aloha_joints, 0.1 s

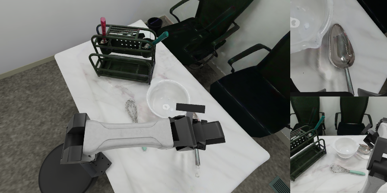R joints -45 106 95 -55 -15 -71, 312 -302 163, 48 -10 -87, 42 -85 33, 62. Camera 136 -215 724, 34 29 -90, 65 -76 0
[-0.781, 1.843, 1.663, -0.955, -0.270, -1.245, 0.84]

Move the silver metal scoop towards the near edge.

[-0.828, 1.945, 1.723, -0.974, -0.246, -1.379, 0.84]
